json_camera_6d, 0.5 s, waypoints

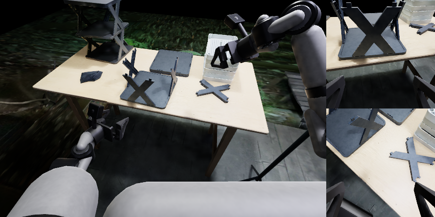R 212 -168 564, -31 10 94, 89 -33 33, 90. L -179 30 622, 44 -51 74, 90 33 -30, 89. Base. Camera 580, 1 -69 -72
{"right": {"position": [0.212, -0.168, 0.564], "rotation": [-0.341, -0.940, -0.015, 0.887, -0.326, 0.328], "gripper": 0.090}, "left": {"position": [-0.179, 0.030, 0.622], "rotation": [0.086, -0.795, -0.600, 0.895, 0.326, -0.304], "gripper": 0.089}, "base": [0.000, 0.000, 0.000]}

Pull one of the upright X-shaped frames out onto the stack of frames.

{"right": {"position": [0.212, -0.168, 0.564], "rotation": [-0.340, -0.940, -0.015, 0.887, -0.326, 0.327], "gripper": 0.089}, "left": {"position": [-0.179, 0.030, 0.622], "rotation": [0.085, -0.795, -0.601, 0.895, 0.326, -0.304], "gripper": 0.089}, "base": [0.020, -0.014, 0.019]}
